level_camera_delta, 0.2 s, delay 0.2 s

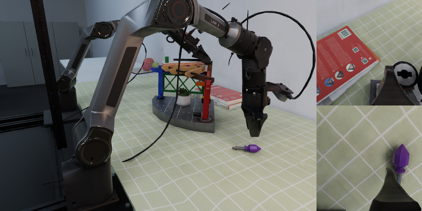R 269 265 536, 14 99 -1, -23 3 -97, 37. L 204 119 892, 78 61 -14, -18 0 -98, 29. Camera 337, 0 34 94, 100 0 0

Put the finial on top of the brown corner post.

R497508497498500502501 L500500500500500500471
